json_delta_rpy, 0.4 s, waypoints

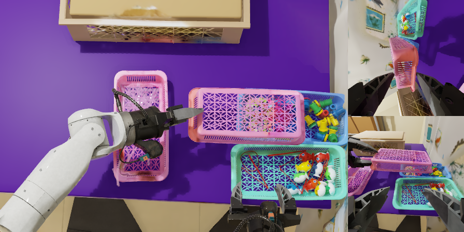R 255 -209 142, 80 11 -59, 13 -99 -1, 79. L 410 -41 122, 40 -85 -35, -5 36 -93, 52. Camera 133 -36 1343, 21 3 -98, 15 -99 0

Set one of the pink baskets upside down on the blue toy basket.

{"left": {"position": {"x": 23.6, "y": -78.6, "z": -8.0}, "rotation": {"roll": -0.9, "pitch": -0.5, "yaw": -1.3}, "grip": 0.46}}
